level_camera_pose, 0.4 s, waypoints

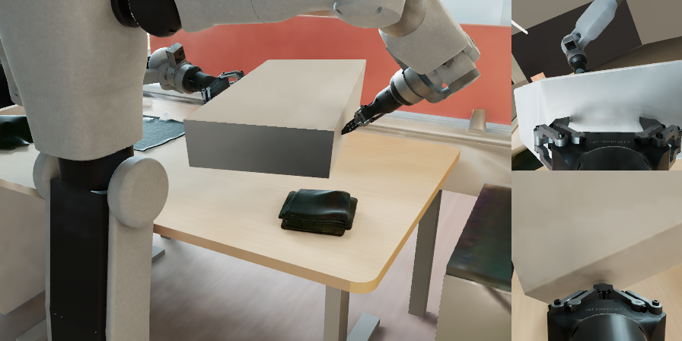R 193 375 1140, -55 65 53, 66 -5 75, 0. L -26 331 1260, 76 14 -63, -62 41 -66, 102. Camera 594, 0 38 93, 100 1 0
R548594535445565553566495575000 L493583565576514437438541434102

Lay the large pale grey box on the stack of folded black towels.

R551596529447566552568497573000 L503591557575504433435526429102
